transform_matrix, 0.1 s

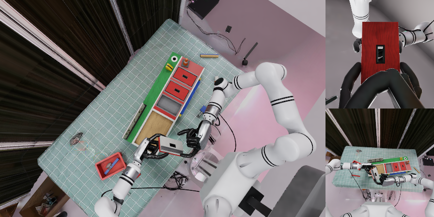R 285 1 320, 34 74 -58, -61 64 46, 83, tips -29 76 138, -43 145 153, -31 77 82, -45 76 74, -65 69 67. L 327 52 307, -55 -77 32, 62 -63 -46, 63, tips 24 85 130, 45 137 147, 39 79 96, 49 70 65, 58 73 48. Camera 351 26 1123, 10 -11 -99, -77 -63 -1
right matrix: -0.713 -0.614 0.338 0.285 -0.203 0.643 0.739 0.001 -0.671 0.458 -0.583 0.320; gripper: 0.083; thumb: -0.029 0.076 0.138; index: -0.043 0.145 0.153; middle: -0.031 0.077 0.082; ring: -0.045 0.076 0.074; little: -0.065 0.069 0.067
left matrix: -0.561 0.622 -0.546 0.327 0.054 -0.631 -0.774 0.052 -0.826 -0.464 0.320 0.307; gripper: 0.063; thumb: 0.024 0.085 0.130; index: 0.045 0.137 0.147; middle: 0.039 0.079 0.096; ring: 0.049 0.070 0.065; little: 0.058 0.073 0.048

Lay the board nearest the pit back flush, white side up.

right matrix: -0.712 -0.615 0.338 0.288 -0.203 0.641 0.740 0.006 -0.672 0.459 -0.581 0.318; gripper: 0.089
left matrix: -0.561 0.622 -0.547 0.327 0.055 -0.631 -0.774 0.052 -0.826 -0.464 0.319 0.307; gripper: 0.017; index: 0.045 0.136 0.147
